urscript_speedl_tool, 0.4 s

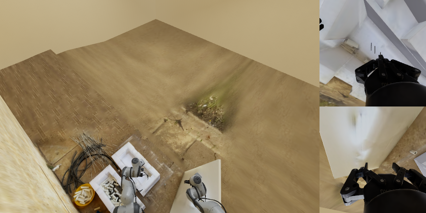R 330 1809 419, 0 99 17, -100 0 1, 88. L -241 1887 555, 0 100 -1, -100 0 5, 3. Camera 2026, 0 78 63, 100 0 0

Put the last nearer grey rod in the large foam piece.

speedl(in_tool([0.000, 0.000, 0.000, 0.00, 0.00, 0.00]), a=5) # right
rq_move(1) # right
speedl(in_tool([-0.001, -0.001, 0.079, 0.00, 0.00, 0.00]), a=5) # left
rq_move(250) # left
